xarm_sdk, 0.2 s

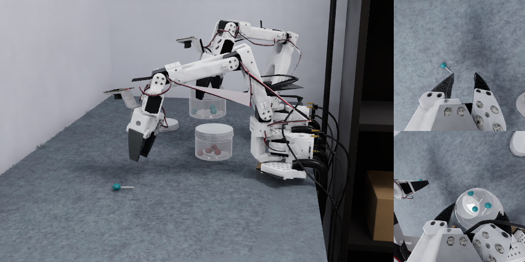R 163 -4 133, 30 19 -93, -24 -94 -26, 80. L 261 185 56, 28 6 -96, -17 -98 -11, 44. Camera -4 1124 389, 15 -95 -28, -99 -16 0
right.set_servo_cartesian([163.5, -3.8, 132.7, -164.3, -13.9, -18.1])
right.set_gripper_position(601)
left.set_servo_cartesian([260.5, 184.5, 56.3, -173.3, -15.4, -11.7])
left.set_gripper_position(327)

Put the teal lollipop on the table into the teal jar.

right.set_servo_cartesian([158.7, 13.8, 133.5, -164.4, -13.8, -14.4])
right.set_gripper_position(563)
left.set_servo_cartesian([272.3, 204.1, 51.3, -173.8, -14.9, -7.9])
left.set_gripper_position(250)
